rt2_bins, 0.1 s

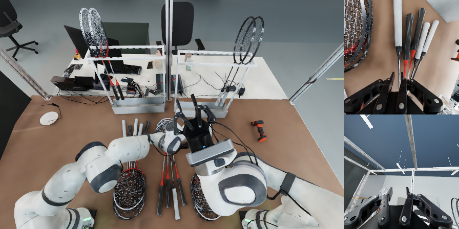R 311 -43 765, 77 34 53, 30 -94 17, 46. L 457 -165 66, 2 -47 -88, 20 -86 46, 23. Camera 6 8 1116, 58 -2 -81, 1 -100 3

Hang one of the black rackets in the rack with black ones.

0 127 127 128 128 128 128 122 127 125 124 128 128 128 189
